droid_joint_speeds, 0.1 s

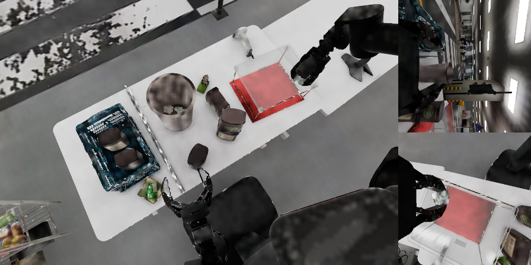R joints 64 -109 -28 -79 -9 -12 51, 392 -530 148, 0 0 -100, 97 24 0, 39. L joints 51 12 -15 -131 -9 -18 9, 317 106 293, 97 -23 5, -22 -97 -5, 97. Camera 208 104 956, 25 -16 -95, -54 -84 0

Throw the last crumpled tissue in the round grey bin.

[-0.03, 0.03, 0.01, -0.11, 0.08, 0.12, -0.02, 1.00, 0.00, 0.00, 0.00, 0.00, 0.00, 0.00, 0.00, 0.00]
